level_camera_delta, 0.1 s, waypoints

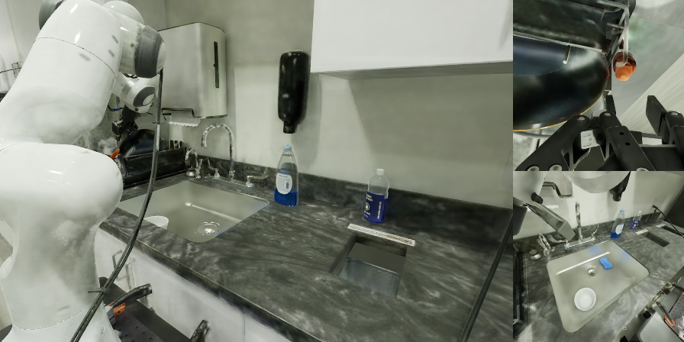R -577 155 1079, -58 77 26, -37 4 -93, 36. Camera 395, 0 27 96, 100 0 0

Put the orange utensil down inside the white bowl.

R480516504505498503500
